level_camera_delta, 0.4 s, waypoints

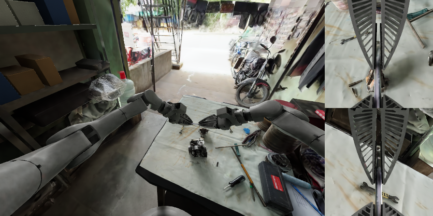R 239 512 533, -64 64 43, 17 -43 89, 7. L 178 520 549, 75 64 16, -17 42 -89, 8. Base. Camera 649, 0 59 81, 100 0 0

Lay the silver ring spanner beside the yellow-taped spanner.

R505497500500501500523 L497499499500500500492 B500500500
